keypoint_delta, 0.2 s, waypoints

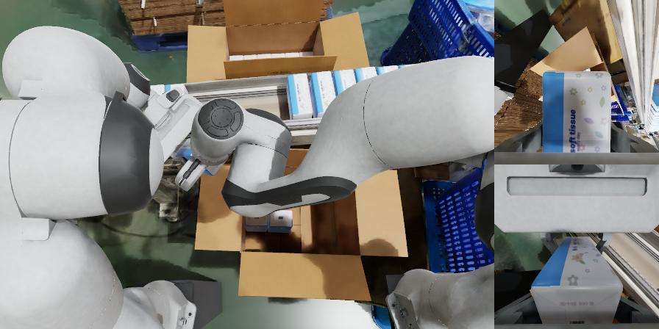R -116 724 288, -22 96 16, 58 0 81, 48. L -159 755 319, 66 58 -48, 59 0 81, 48. Camera 906, -3 94 35, 100 3 0

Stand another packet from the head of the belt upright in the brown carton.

R502499499503499504497499497 L496494506516502522480502474
